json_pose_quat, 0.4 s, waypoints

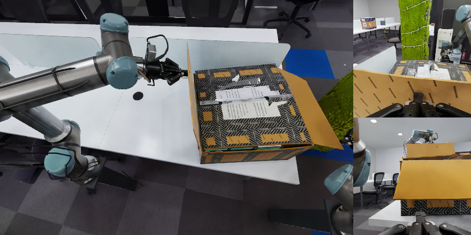R 341 -624 83, -22 98 0, 98 22 0, 0. L 398 119 398, 33 -86 -40, -93 -36 0, 0. Camera -62 20 879, 46 18 -87, 19 -98 -10
{"right": {"position": [0.341, -0.624, 0.083], "rotation": [0.554, -0.442, -0.551, -0.441], "gripper": 0.000}, "left": {"position": [0.398, 0.119, 0.398], "rotation": [0.312, 0.690, -0.472, 0.451], "gripper": 0.000}}

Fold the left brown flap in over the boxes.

{"right": {"rotation": [0.554, -0.441, -0.551, -0.442]}, "left": {"position": [0.405, 0.085, 0.396], "rotation": [0.288, 0.707, -0.490, 0.421]}}
